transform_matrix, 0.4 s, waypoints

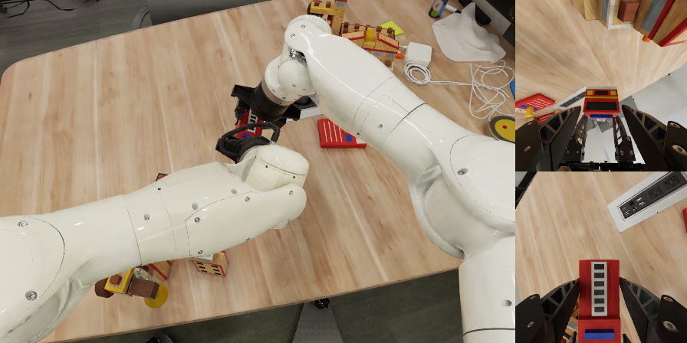R 627 -145 179, 32 28 -90, -34 -86 -39, 54. L 563 -125 191, 77 0 -64, 32 87 38, 65. Camera 171 -46 744, 50 -12 -86, -24 -97 0
right matrix: 0.883 -0.339 0.324 0.627 -0.431 -0.858 0.279 -0.145 0.183 -0.386 -0.904 0.179; gripper: 0.054
left matrix: -0.555 0.324 0.766 0.563 0.500 0.866 -0.004 -0.125 -0.665 0.381 -0.643 0.191; gripper: 0.065

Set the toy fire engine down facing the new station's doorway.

right matrix: 0.883 -0.340 0.325 0.627 -0.433 -0.858 0.278 -0.145 0.184 -0.386 -0.904 0.179; gripper: 0.013
left matrix: -0.557 0.324 0.765 0.540 0.499 0.867 -0.005 -0.113 -0.664 0.379 -0.644 0.222
